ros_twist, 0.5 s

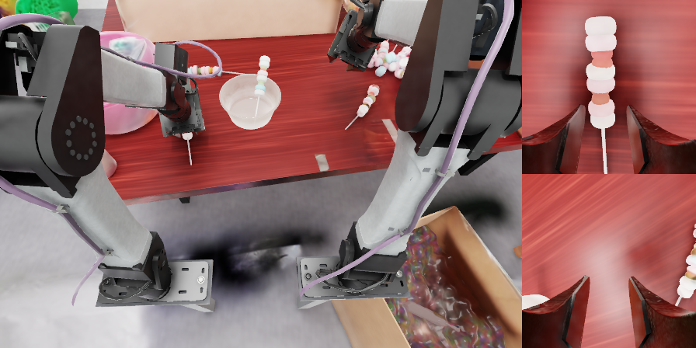R 496 -229 128, 71 -7 -71, -35 -90 -26, 42. L 368 169 20, 54 9 -84, 17 -99 0, 44. Camera -83 -3 566, 50 -3 -87, -3 -100 1

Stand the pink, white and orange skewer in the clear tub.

right_twist: {linear: {x: 0.000, y: 0.000, z: 0.000}, angular: {x: 0.00, y: 0.00, z: 0.00}}
right_gripper: {position: 0.042}
left_twist: {linear: {x: 0.001, y: 0.000, z: -0.001}, angular: {x: 0.00, y: 0.00, z: 0.00}}
left_gripper: {position: 0.043}
